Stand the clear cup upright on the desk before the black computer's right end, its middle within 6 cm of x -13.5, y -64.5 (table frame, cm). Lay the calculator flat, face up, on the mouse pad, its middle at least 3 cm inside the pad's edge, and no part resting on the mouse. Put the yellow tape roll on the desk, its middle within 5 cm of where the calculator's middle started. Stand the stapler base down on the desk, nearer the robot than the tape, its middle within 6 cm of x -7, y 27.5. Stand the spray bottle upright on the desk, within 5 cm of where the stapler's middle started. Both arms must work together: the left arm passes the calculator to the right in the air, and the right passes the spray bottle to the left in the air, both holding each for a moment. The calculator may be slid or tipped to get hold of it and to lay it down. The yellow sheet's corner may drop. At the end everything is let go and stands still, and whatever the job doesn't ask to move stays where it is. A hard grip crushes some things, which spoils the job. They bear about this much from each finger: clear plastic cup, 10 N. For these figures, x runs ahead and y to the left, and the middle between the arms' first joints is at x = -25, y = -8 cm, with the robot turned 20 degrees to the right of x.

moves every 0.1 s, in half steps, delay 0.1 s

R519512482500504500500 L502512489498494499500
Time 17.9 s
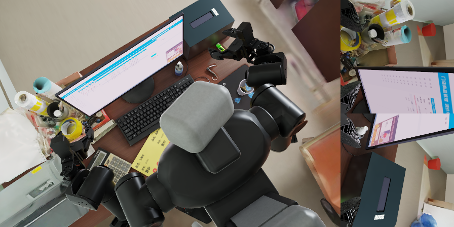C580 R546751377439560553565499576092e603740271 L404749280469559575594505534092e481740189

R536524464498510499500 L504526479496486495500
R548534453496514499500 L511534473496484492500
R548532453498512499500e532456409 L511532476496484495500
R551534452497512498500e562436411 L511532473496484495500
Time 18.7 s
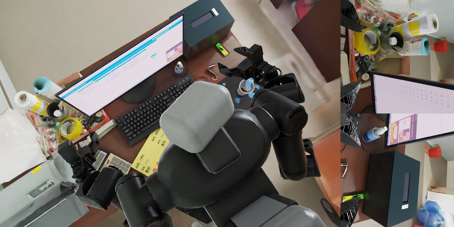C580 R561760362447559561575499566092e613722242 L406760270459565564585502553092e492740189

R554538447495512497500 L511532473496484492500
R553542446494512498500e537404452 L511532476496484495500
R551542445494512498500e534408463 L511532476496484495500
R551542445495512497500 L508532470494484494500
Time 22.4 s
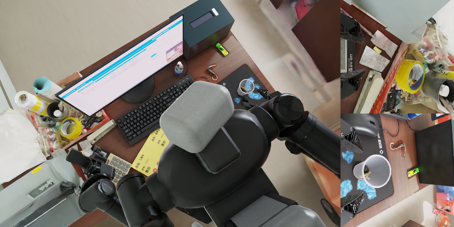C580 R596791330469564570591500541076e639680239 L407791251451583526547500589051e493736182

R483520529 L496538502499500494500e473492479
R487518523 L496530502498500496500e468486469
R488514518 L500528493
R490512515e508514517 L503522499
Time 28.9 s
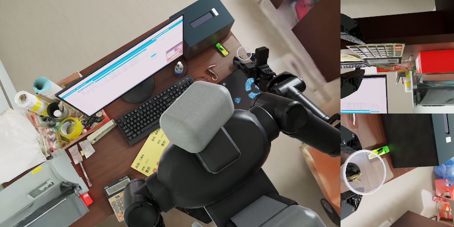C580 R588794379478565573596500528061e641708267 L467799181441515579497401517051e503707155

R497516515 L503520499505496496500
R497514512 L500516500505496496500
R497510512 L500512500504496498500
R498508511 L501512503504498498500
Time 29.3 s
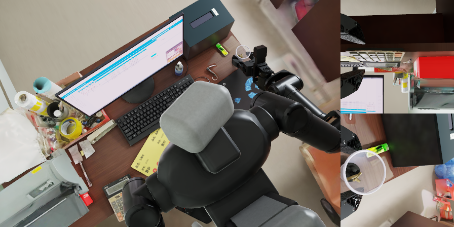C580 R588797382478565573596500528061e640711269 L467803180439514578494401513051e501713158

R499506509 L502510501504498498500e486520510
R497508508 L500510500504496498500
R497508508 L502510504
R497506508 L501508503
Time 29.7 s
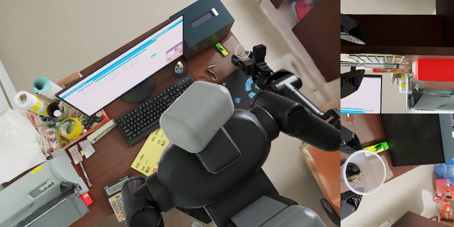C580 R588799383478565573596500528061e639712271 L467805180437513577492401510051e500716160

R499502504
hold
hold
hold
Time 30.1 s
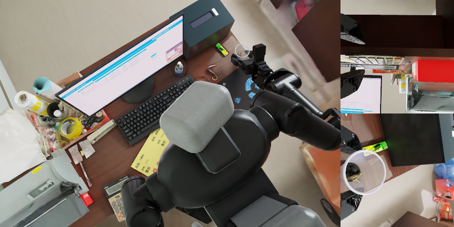C580 R588799384478565573596500528061e639713271 L467805180437513577492401510051e499717161

R500502500500500500524 L496500502
R500502500500500500524 L491500503
R503488485500500500520 L485500504
R506476473500500500508 L482500502
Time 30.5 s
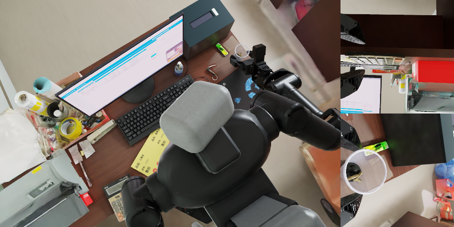C580 R588799384478565573596500529080e639712271 L466806181437513577492401510051e499717161

R511470466 L481500499
R512470467 L483500501
R512466467 L474502517
R510466471 L468504527
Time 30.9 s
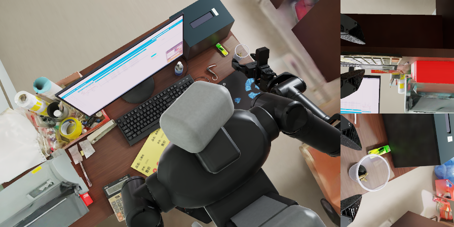C580 R589793377478565573596501529085e641707266 L464806182437513577492401510051e498716160

R509470475 L469500528
R508476481 L474500521
R506480484e498488474 L479500517
R503482488e497490479 L482500512
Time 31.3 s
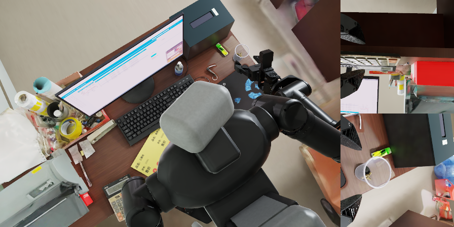C580 R591788373478565573596500529085e643702261 L459807187437513577492401510051e498715159

R504486491 L486500510
R504488493 L487500508
R503490492 L486500507
R502490494 L487500506
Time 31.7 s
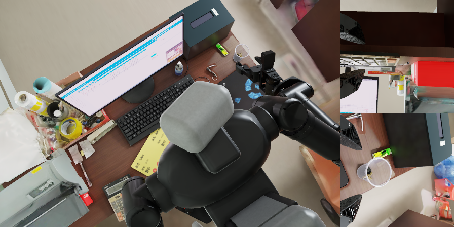C580 R591786371478565573596500529085e643700258 L457807189437513577492401510051e498715159

R502490494 L487500506
R502490494 L488500507
R501492496 L491498503
R500496500 L494498501
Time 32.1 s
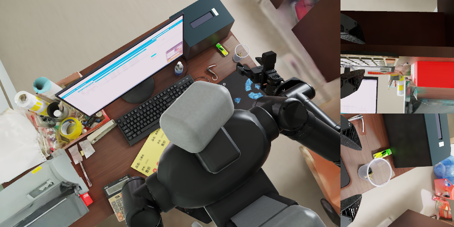C580 R592785369478565573596500529085e643699257 L456807191437513577492401510051e497715158

L495500497
L495500497e488502499
L497500498
L502500504
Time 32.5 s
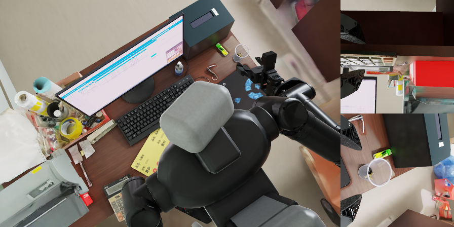C580 R592785369478565573596500529085e643698257 L455807190437513577492401510051e497715158

hold
hold
hold
hold
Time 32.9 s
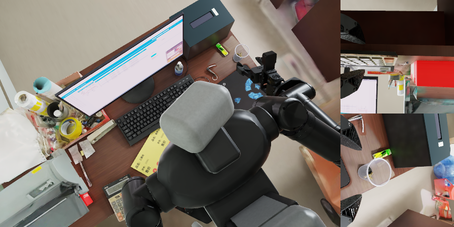C580 R592784369478565573596500528085e643698257 L455807191437512577492401510051e496715158

hold
hold
hold
R485498480494496506475 L498500499502500501460
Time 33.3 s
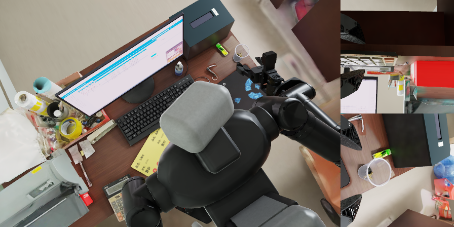C580 R592784369478565573596500528085e643698257 L455807191437513577492401510051e496715158

R468496462485490512475 L498500499502500501460
R463494451479486513479 L500500500500500500460
R463492454481486511492 L500498500500500500477
R463494454481486511500 L500502500498500499483
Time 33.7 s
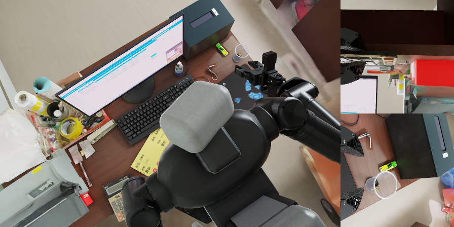C580 R586784363469569565594510533062e644695257 L455807191437512577493401509018e496715158

R462494453481486511500 L501502498500500500483
R471494461483490511500e503490502 L502472504500506500483
R476496467487492508500e502496501 L506442509500510500490
R479496474488492507500 L508422510500512500490
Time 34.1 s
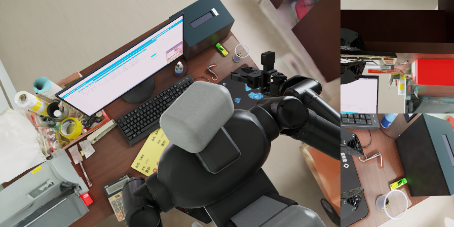C580 R578782354458574552589523539060e647690258 L455806191438512578492401510017e496713157

R485498480492494504500 L504442508502508501485
R483496479491492506500 L506444521503514502486
R475498469487490508500 L510438536503520502486
R477498470486492507500 L510436536503520502490
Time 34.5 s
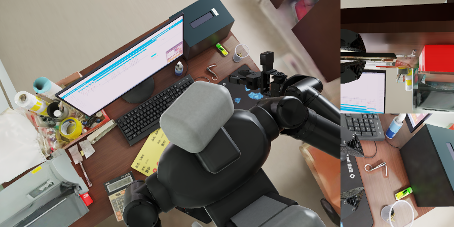C580 R574782348450575543585532542060e647689260 L457793195447513584493401511015e495699149

R472496462484490509500 L518454546504524501490
R464494457482488512500e504500515 L525468560504530501490
R462494453479486513500e505504518 L525476570503532502490
R461494457481486514500 L527482571504532501490
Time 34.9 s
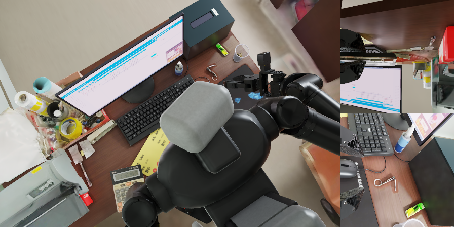C580 R567781340442576529579544543060e649688263 L462786204463513592495401512015e490692146

R465494459482488512500 L529484572504534501490
R465496455481488511500 L529484572504534501490
R463496451479486513500 L529482572504532501490e471500500
R465498452479486513500 L529482572506532499490e472504503
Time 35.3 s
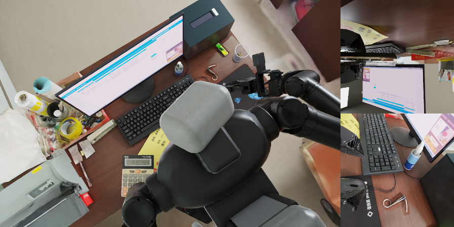C580 R559779331432572513570557543060e650688269 L468785218486513598498401513015e482691145

R465498452479486513500 L523482573506532502490
R462496453479488513500 L522482575506534502490
R462496453479488513500e498522532 L526480573504534501490
R463498451479486513500 L529480572504534501490
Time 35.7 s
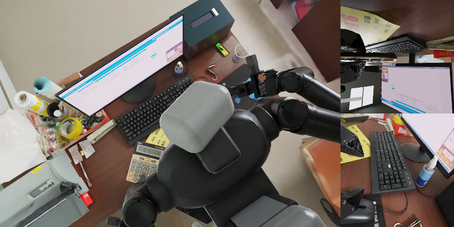C580 R551777321425566496560570540060e650690276 L474784231509513599500401513015e474692146

R462496456479486513500 L528480574506532499490
R462496453479486513500 L528482574507532500490e456526519
R462496453479486513500 L530482573507534500490e458530523
R463498451479486513500 L528480574506534499490
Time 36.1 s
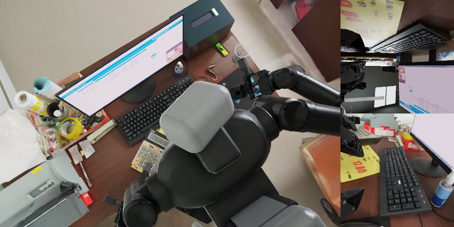C580 R543776311420557480549580534060e649694284 L480782244532512594503401512015e464696150

R465496452481486511500 L526478575506534499490
R463496451478488512500e482534534 L528480574506532499490
R463498454479488513500e479538532 L528480569506530499490
R467500463483488511500 L525480563506528499490
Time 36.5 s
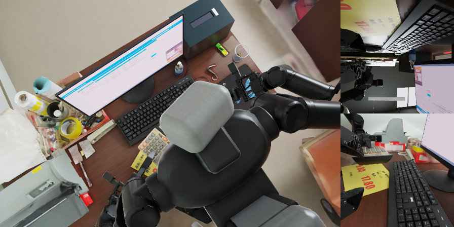C580 R536774303418547467539588527060e647698291 L485781256551512585505401511015e455702155

R476502472488490507500 L520482549506522499490
R478504478488492507500 L514484541506516499490e487532530
R479506481488494507500 L514488533504514498490e493530524
R483508486491494506500 L510488531504510498490
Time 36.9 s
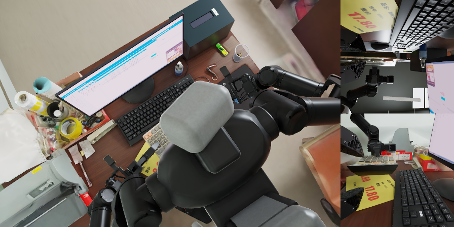C580 R530774296418536456531593519060e643705297 L490780266565511575507401509015e448709163

R486506488492496504500 L508488527504508498490
R488506489493496503500 L508490520504508498490
R489504491 L507490519504506498490
R492506494496498502500 L506490516502504497490
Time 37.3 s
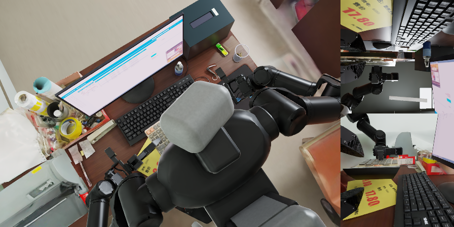C580 R526775294418531452527595516060e640709299 L491779270570510571507401507015e447713167

R494506494 L507490514502504497490
R494506494496498502500 L507488514504504498490
R494506491496496502500 L507490514504504498490
R496506495 L507492512
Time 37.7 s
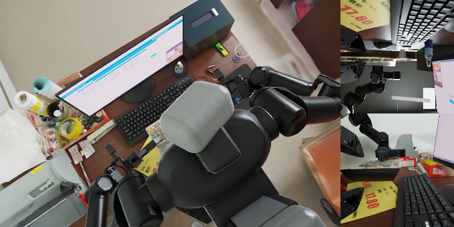C580 R525775293418529450525596514060e638711299 L492779272572510568507400507015e446714169

L504492508
L502490504
R502502497 L503492502
R502502497 L503492502
L503490502
L503492502
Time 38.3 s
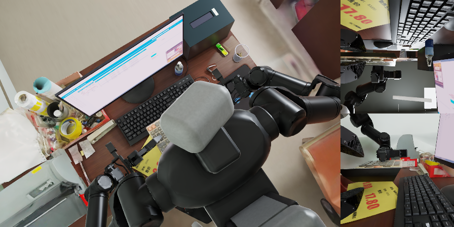C580 R524775292419528449525596514060e638712300 L492779272573510568507400506015e446715170

L502494504
L501496503
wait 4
R498502506500496500500
R497502512502494501500
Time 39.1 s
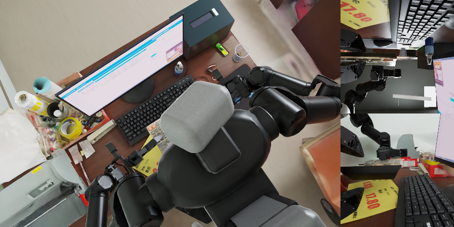C580 R525776292419528448525596513060e637713300 L493778273573508568506400506015e446715170

R481506507
R471510490
R469508482500498500500
R476506486
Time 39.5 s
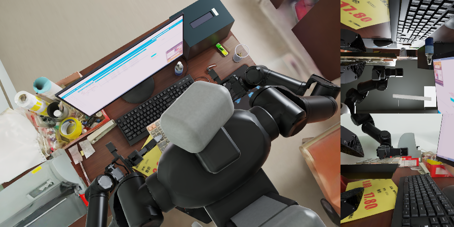C580 R521777291420529447525596515060e635716301 L493778273573508568506400506015e446715170

R478504493
R483504493
R486504496
R489504495
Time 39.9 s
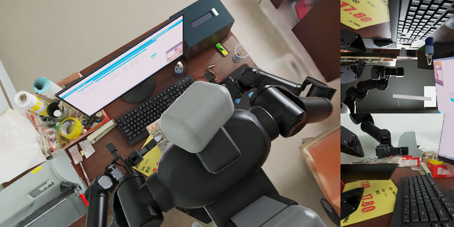C580 R518778289421529446524596515060e632719300 L493778273573508568506400506015e446715170

R491504496
R491502496
R489502498
R489502498
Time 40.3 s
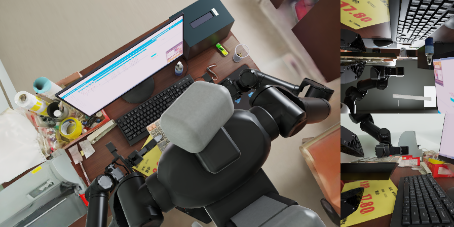C580 R516779288421529446524596515060e631720300 L493778273573508568506400506015e446715170

R494502498
R497500501
hold
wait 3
R499500502500498500460
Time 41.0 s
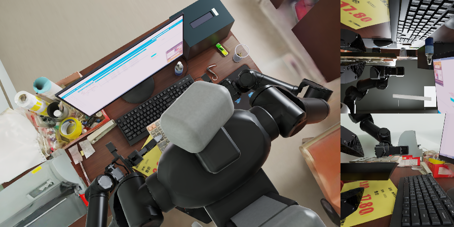C580 R515779287421529446524596515060e631721299 L493778273573508568506400506015e446715170

R499500502500498500460
R499500502500500500460
R500500500500500500465
R500500500500500500466
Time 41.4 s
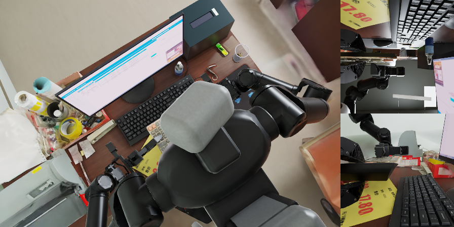C580 R515779288421529446524596515035e630721300 L493778273573508568506400506015e446715170

R500500500500500500466
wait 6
L500500500500502500530
L500500500500502500530
L500502500499500502526
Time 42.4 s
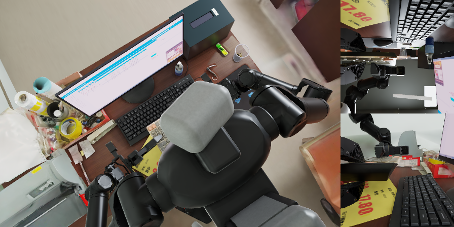C580 R515779288421529446524596515035e630721300 L493777273573508568506400505026e446715170

L501506496497500501510
L499504497
L498504499
hold
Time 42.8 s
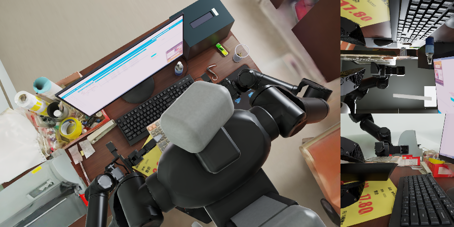C580 R515779288421529446525596515035e630721300 L493777273573508568506400506044e446715170

hold
L479500481
L461496464
R523492516 L445498463496498509500
R545484530 L441498470492498516500
